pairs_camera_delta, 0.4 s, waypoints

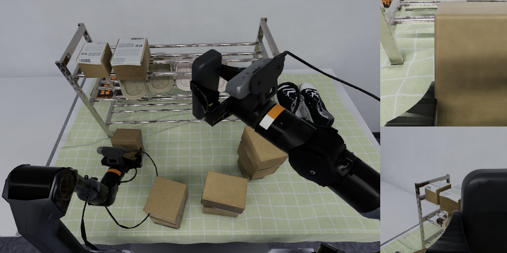R 35 -94 390, -69 -58 43, 73 -57 38, 62. L -241 94 796, 9 -50 86, 100 5 -7, 89. Camera 749, -3 -58 -82

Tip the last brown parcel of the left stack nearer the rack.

R: position x=+0 y=+1 z=+0 rotation rx=-0.1 ry=-0.1 rz=-0.1 grip=-41 | L: position x=-1 y=+11 z=+6 rotation rx=+1.8 ry=+0.1 rz=-0.4 grip=-2
